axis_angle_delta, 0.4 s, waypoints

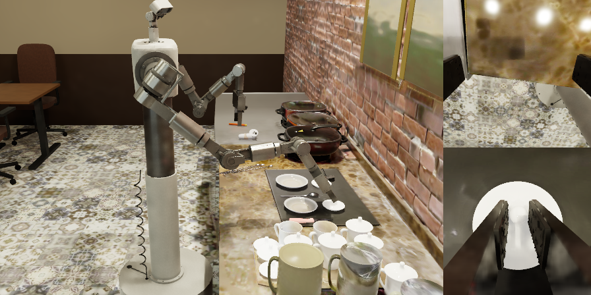R 743 -390 58, 57 -7 -82, -12 -99 0, 16. L 472 415 187, -3 0 -100, 0 -100 0, 94. Base. Head -25 49. Camera -19 -2005 922, 15 93 -34, 99 -16 0

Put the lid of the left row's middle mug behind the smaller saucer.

right position: 0.0 -0.1 -0.8; rotation: -0.41 0.59 -0.70 0.1; gripper: 0.0
left position: 0.0 0.0 0.0; rotation: 0.58 -0.61 0.54 0.1
base: 0.0 0.0 0.0
head: 0.2 0.0
